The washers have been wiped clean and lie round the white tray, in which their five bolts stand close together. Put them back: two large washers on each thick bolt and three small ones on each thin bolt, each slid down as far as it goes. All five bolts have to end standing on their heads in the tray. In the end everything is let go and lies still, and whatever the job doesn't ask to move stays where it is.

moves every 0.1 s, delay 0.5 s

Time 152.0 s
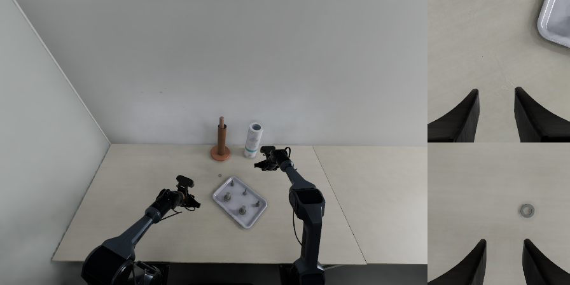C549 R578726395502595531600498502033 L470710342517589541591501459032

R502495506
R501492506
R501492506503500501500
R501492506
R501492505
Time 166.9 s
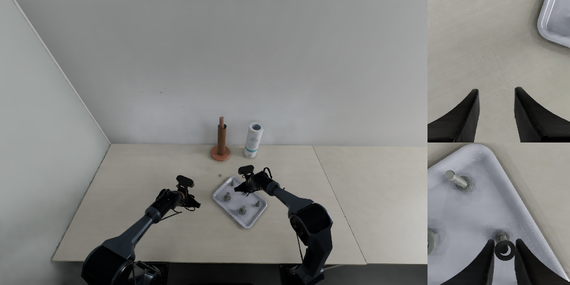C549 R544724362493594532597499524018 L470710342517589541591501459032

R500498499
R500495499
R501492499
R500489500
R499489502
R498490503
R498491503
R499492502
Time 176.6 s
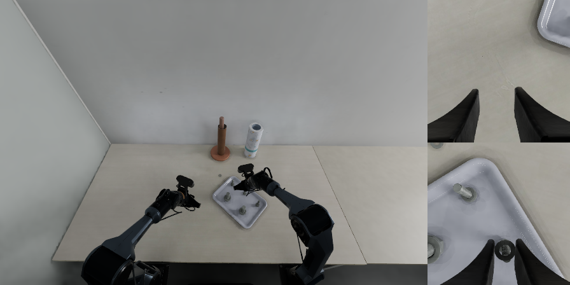C549 R543722364491593537597500524018 L470710342517589541591501459032

R501503500
R501503500
R501503500
R501502500
hold
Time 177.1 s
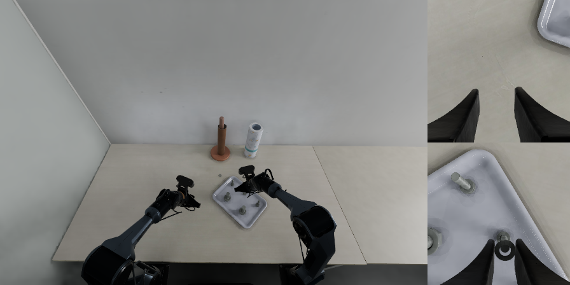C549 R544722362492593536597499524018 L470710342517589541591501459032

hold
hold
hold
R501502500
R501503500
R501504499
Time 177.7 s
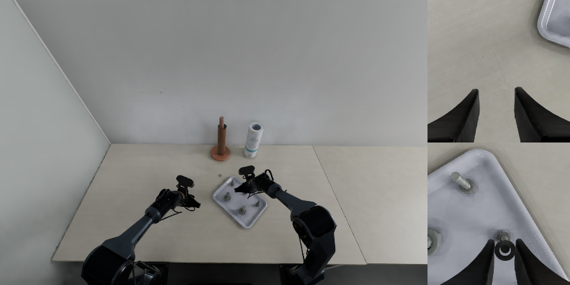C549 R544723362491593536597500525018 L470710342517589541591501459032

R501505499
R500506499
R500506499
R500506499
R500507500
R500508500
R500509500
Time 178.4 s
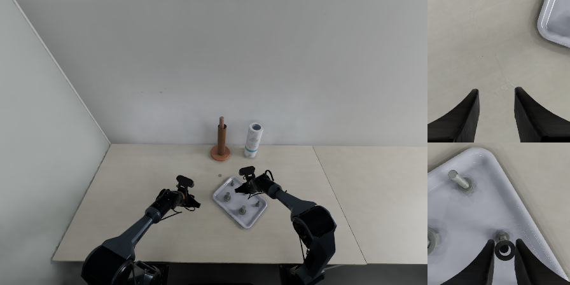C549 R544724362491593537597500524018 L470710342517589541591501459032

R500510499
R500510499
R500511499
R500512500
R500511500
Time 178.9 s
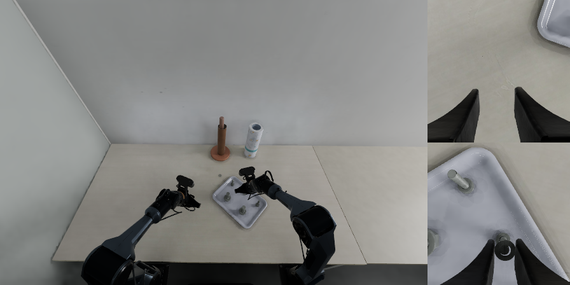C549 R544725362491592537597500525018 L470710342517589541591501459032

R500512500
R500512499
R500512499
R501512499
R500512499
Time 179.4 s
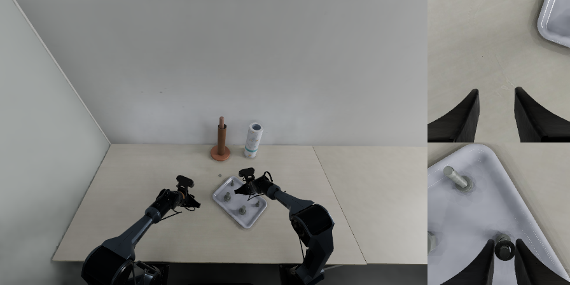C549 R544727362490592537597500525018 L470710342517589541591501459032

R500511499
R500509499
R500507499
R501505499
R501505499
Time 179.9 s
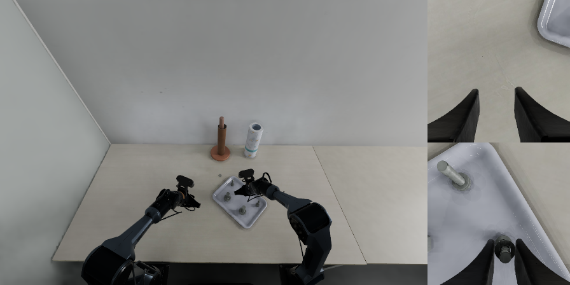C549 R544730362490592537597500525018 L470710342517589541591501459032

R501505499
R501505499
R500504499
R500502499
hold
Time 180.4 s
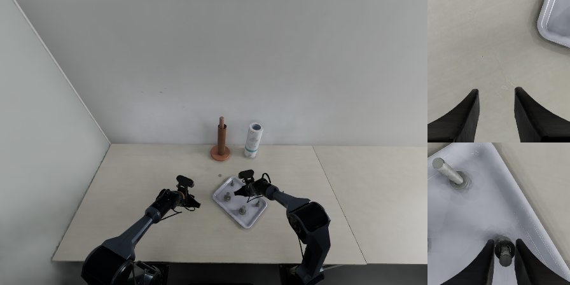C549 R544732362490592537597501524018 L470710342517589541591501459032

hold
hold
R499500500500500500515
R499500500500500500515
R499491500500500500509
R499482501
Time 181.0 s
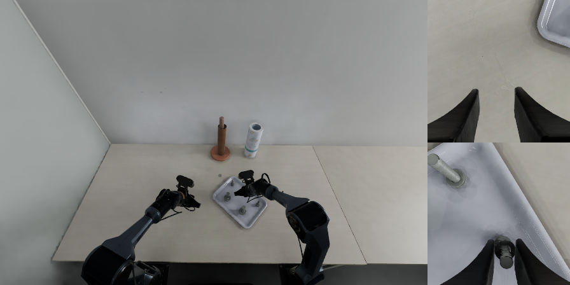C549 R545733362491593537597500524018 L470710342517589541591501459032

R495461505
R491441510501499500500
R480430519501496500500
R472429525500494500500
R460443532499490500500
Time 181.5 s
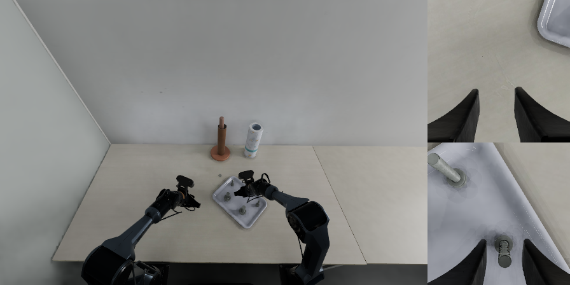C549 R545733361491593536597500524032 L470710342517589541591501459032

R453460537498488500500
R448491538497486499500
R446514537497485499500
R452537531497487499500
R458550525497489500500
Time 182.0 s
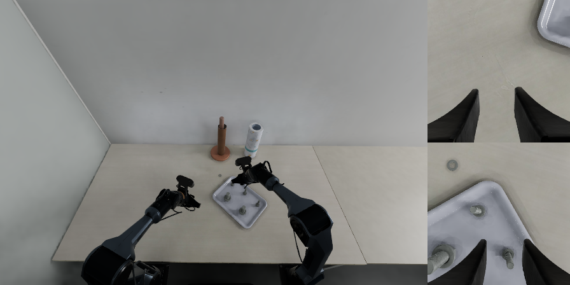C549 R538710371491592539596498528032 L470710342517589541591501459032

R470553517498492501500
R478550512499494501500
R486540509500496502500
R488530508502497502500
R491518506502498503500
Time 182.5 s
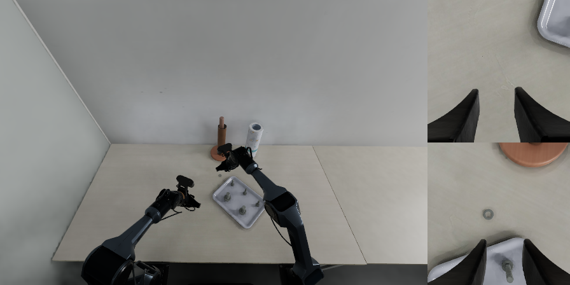C549 R517713388485593535590498544032 L470710342517589541591501459032

R493511504502498503500
R495505501
R496500500
R497498500
R497497500
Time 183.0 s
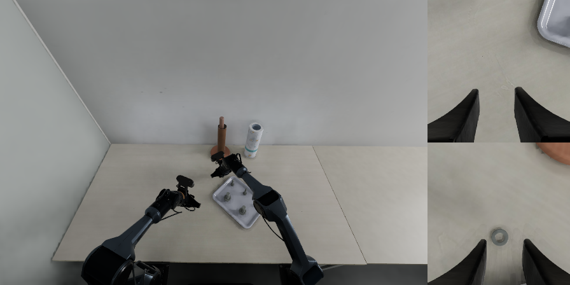C549 R512734391484594531587498550032 L470710342517589541591501459032

R497497500
R497497500
R498497500
R499497500
R499498501
